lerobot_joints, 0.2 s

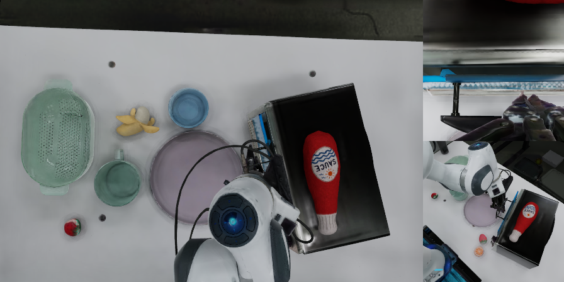R joints -11 -7 2 -150 -28 147 90, 448 -127 186, 7 -30 -95, -97 -23 0, 0. Camera 499 32 1044, 5 -3 -100, 2 -100 4
{"j1.pos": -11.4, "j2.pos": -7.5, "j3.pos": 1.6, "j4.pos": -150.1, "j5.pos": -27.8, "j6.pos": 147.1, "j7.pos": 90.2, "grip.pos": 0}

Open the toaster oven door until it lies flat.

{"j1.pos": -10.0, "j2.pos": -7.4, "j3.pos": 9.3, "j4.pos": -152.8, "j5.pos": -41.5, "j6.pos": 145.2, "j7.pos": 110.9, "grip.pos": 0}
